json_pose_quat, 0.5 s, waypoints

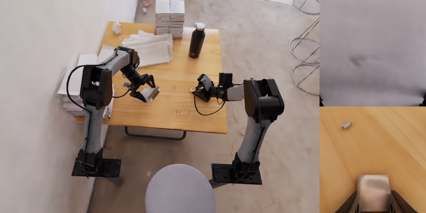R 434 -156 13, 42 71 -57, 85 -52 -1, 34. L 351 98 89, -37 -62 -69, 87 -50 -2, 86. Camera -143 26 867, 48 2 -88, 4 -100 0
{"right": {"position": [0.434, -0.156, 0.013], "rotation": [0.232, -0.773, -0.432, -0.402], "gripper": 0.034}, "left": {"position": [0.351, 0.098, 0.089], "rotation": [0.191, 0.794, 0.462, -0.346], "gripper": 0.086}}

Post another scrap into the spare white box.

{"right": {"position": [0.379, -0.097, 0.086], "rotation": [0.196, -0.808, -0.447, -0.329], "gripper": 0.029}, "left": {"gripper": 0.084}}
